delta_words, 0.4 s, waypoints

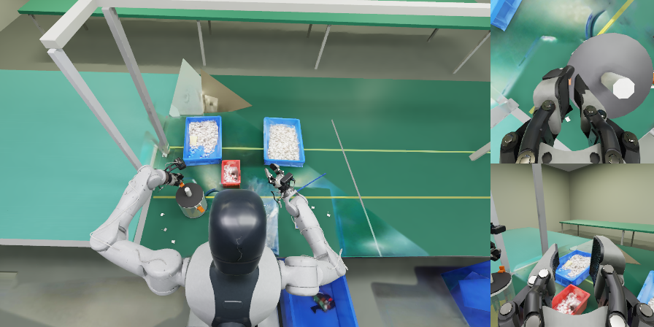R 148 980 621, -60 -40 69, 75 0 66, 38. L -344 1144 626, 38 84 39, 68 3 -73, 0. Camera 1408, 2 84 55, 100 -2 0

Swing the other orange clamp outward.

R right 0 tipaway 0 close 1 L left 12 down 26 near 1 tipnear 3 cw 1 tipleft 1
